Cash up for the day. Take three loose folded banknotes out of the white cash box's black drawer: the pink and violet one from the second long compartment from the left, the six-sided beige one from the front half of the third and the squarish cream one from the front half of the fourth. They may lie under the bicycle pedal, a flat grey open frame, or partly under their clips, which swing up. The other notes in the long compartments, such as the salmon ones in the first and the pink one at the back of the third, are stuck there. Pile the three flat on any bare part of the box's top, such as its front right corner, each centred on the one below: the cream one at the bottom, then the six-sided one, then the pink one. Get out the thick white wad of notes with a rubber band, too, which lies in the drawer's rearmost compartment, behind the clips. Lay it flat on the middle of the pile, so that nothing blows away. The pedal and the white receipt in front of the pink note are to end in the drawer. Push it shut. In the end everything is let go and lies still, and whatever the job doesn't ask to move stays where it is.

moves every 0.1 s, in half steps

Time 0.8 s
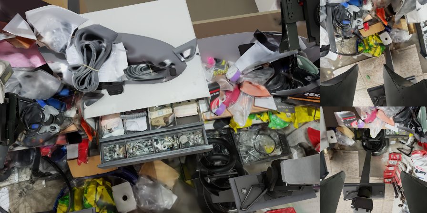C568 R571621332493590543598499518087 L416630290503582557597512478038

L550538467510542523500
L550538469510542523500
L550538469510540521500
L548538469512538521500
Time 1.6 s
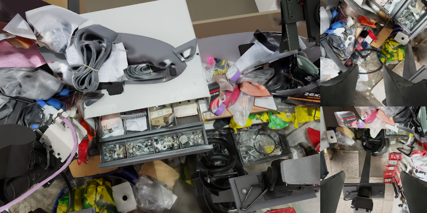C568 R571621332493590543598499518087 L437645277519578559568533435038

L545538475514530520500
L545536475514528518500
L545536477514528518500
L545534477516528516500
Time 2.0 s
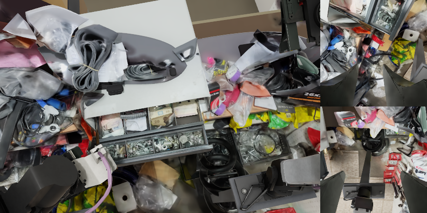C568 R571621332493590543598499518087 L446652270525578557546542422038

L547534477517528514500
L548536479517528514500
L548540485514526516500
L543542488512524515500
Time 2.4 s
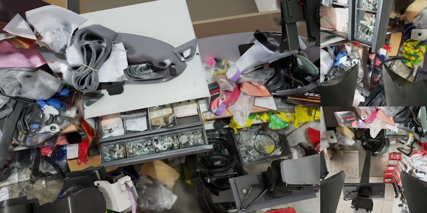C568 R571621332493590543598499518087 L456659266531577556526549417038

L529530495511516511500
L519526508509510507500
L514524518508504503500
L510526519506504505500
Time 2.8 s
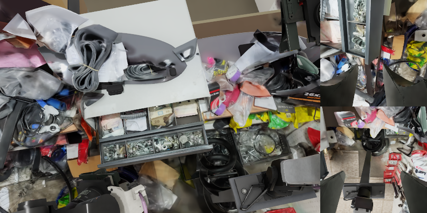C568 R571621332493590543598499518087 L460664266533576556520552417038

L506524517503504506500
L507520513503504506500
L507518511502504504500
L507518509
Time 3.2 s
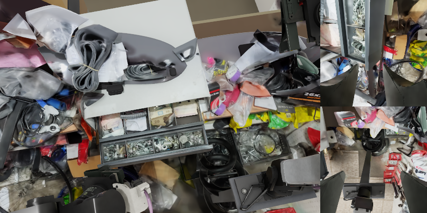C568 R571621332493590543598499518087 L461667268532576557519554418038

L507516509500504502500
L507518507
L506514505
L504510502
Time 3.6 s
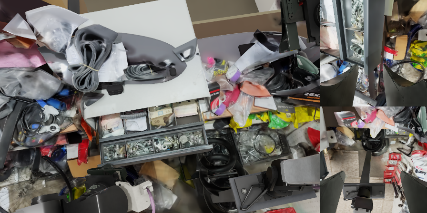C568 R571621332493590543598499518087 L462668269532576557518554418038

L502506502
L502504502
L502504500
L502504500
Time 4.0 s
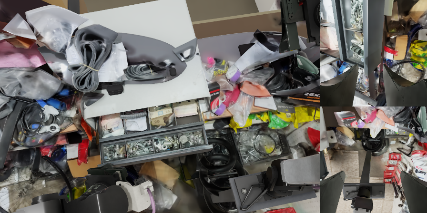C568 R571621332493590543598499518087 L462669269532576556517554418038

hold
hold
hold
hold
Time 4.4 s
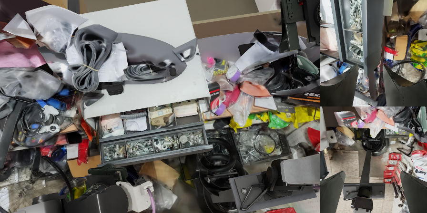C568 R571621332493590543598499518087 L462669269532576556517554417038

L507512511
L512522517502500500500
L510528517
L507526513499504506500
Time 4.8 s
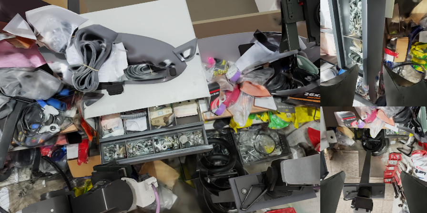C568 R571621332493590543598499518087 L464673272532576557517554418038

L505520511
L505516511
L505514509
L505514507
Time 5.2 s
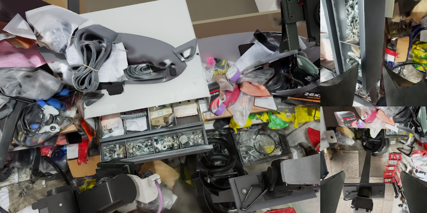C568 R571621332493590543598499518087 L466676274532576557516555418038

L505514507
L505512507
L502508504
L500504500
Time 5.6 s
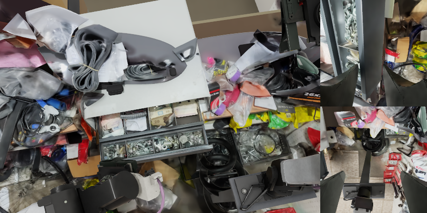C568 R571621332493590543598499518087 L466677275532576556515554418038

hold
hold
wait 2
L502500500500500500462
L502500500500500500462
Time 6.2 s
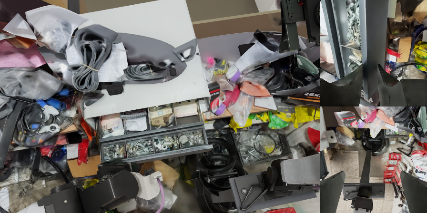C568 R571621332493590543598499518087 L466677276531576558515556419021

L500504496498500500479
L500504496498500500479
L500504496498500500479
L505504474
L507506454
L512508429
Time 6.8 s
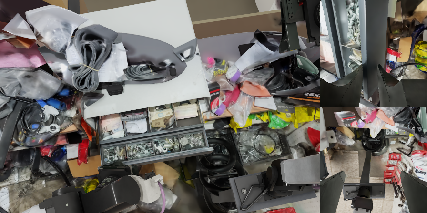C568 R571621332493590543598499518087 L466677273530575559515557419022

L515508411
L514506425
L516506423492498495490
L519506416492498495490
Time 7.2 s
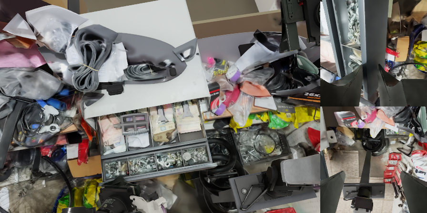C568 R571621332493590543598499518087 L468678262531574560515559420022

L519506412492498495490
L520506406490498495490
L520506408490498495490
L522506410490498495490
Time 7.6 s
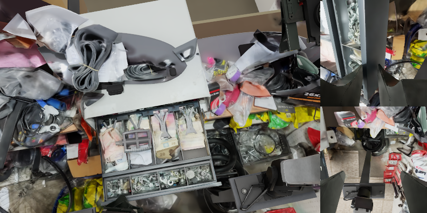C568 R571621332493590543598499518087 L470678250530574561515559421022

L517506431490500495490
L516506439490500495490
L514506443490500497490
L514506441490500497490
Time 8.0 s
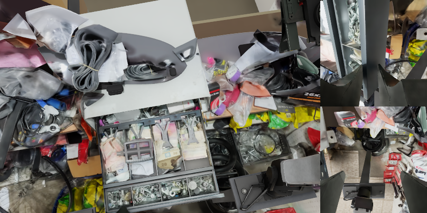C568 R571621332493590543598499518087 L471679244529573561515560421022

L514506443488500497490
L513504449488500497490
L513504453488502497490
L513504453488502497490
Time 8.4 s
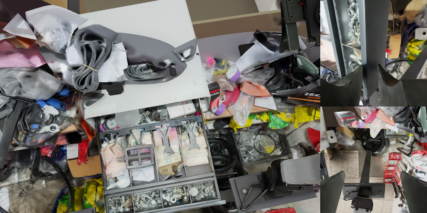C568 R571621332493590543598499518087 L472679240529573561515560421022

L513504453488502497490
L513504451488500497490
L513504455488500497490
L512504461488502497490
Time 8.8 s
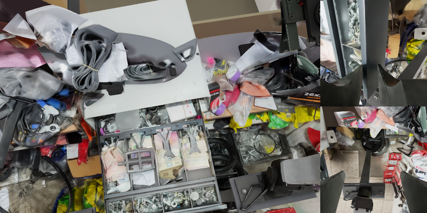C568 R571621332493590543598499518087 L472679238529573561515560421022

L512504467488502497490
L512504467488502497490
L510504467490502497490
L510504467490502497490
L511504469488500497490
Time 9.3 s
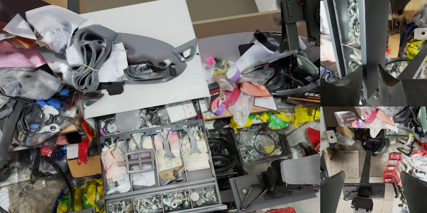C568 R571621332493590543598499518087 L472679237530573561515560421022

L511504469488500497490
L511504469488502497490
L511504469488502497490
L509504469488502497490
L509504469488502497490
L509504469488500497490
L509504471488500497490
L502470458488502497529
L495436447486502497529
L505426468477500490523
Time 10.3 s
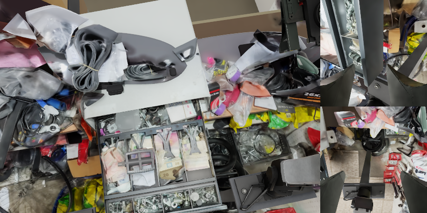C568 R571621332493590543598499518087 L470675233528577558511558419049

L521430508470496481500
L523448547468500483500
L525462565471508491500
L520476562476514497500
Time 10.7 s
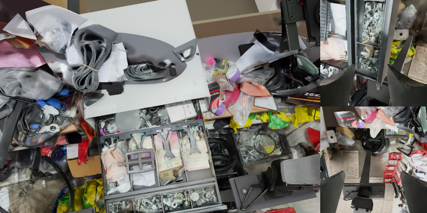C568 R571621332493590543598499518087 L474667241534582546523539411050

L511488564477520504500
L511492566474522503500
L512492558474522501500
L516490554472526499500
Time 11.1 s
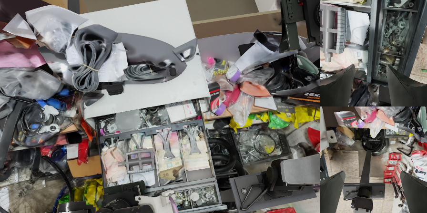C568 R571621332493590543598499518087 L474667254533588533523527406050

L527484553471524493500
L537476554473522489500
L537474532481522488500
L536474524485520488500
